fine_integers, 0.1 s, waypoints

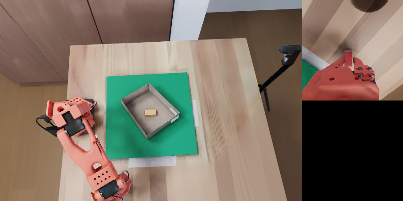R 99 -207 33, 0 1 -100, -77 -64 0, 14. Camera 184 -202 664, 2 35 -94, 100 -5 0
9905,-20721,3258,-28373,13369,55,1424

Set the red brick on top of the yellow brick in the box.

9817,-20550,3166,-28373,13369,55,0
